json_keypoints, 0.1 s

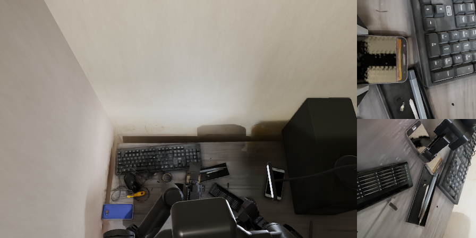R 182 -198 57, 61 43 -67, 57 -82 0, 107. L 294 -21 19, 36 -6 -93, -16 -99 0, 67. Camera 8 44 1336, 44 -2 -90, -7 -100 -2
{"right": {"points": [108.6, -248.7, 137.4, 145.2, -145.8, 57.0, 217.9, -249.5, 57.1]}, "left": {"points": [250.9, -14.3, 130.5, 286.8, -64.0, 18.6, 300.6, 21.6, 18.6]}}

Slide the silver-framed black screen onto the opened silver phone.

{"right": {"points": [108.6, -248.7, 137.1, 145.3, -145.8, 56.7, 217.9, -249.5, 56.8]}, "left": {"points": [252.0, -15.1, 131.7, 289.5, -59.0, 19.8, 301.7, 15.9, 20.3]}}
